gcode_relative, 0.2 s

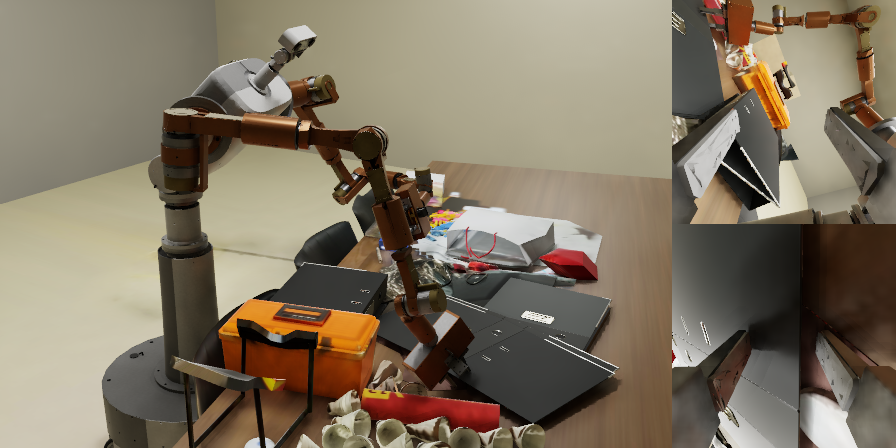R 871 -311 29, 38 47 -79, -50 -62 -61, 40. L 639 150 211, -4 -100 -1, -38 1 93, 50. Base. Camera 1019 -1721 902, -28 90 -34, 95 30 0

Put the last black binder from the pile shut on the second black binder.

T1 G91 G1 X-0.2 Y0.8 Z-0.1 A0.0 B0.0 C0.0 S38.5
T2 G91 G1 X0.0 Y0.0 Z0.0 A0.0 B0.0 C0.0 S50.1
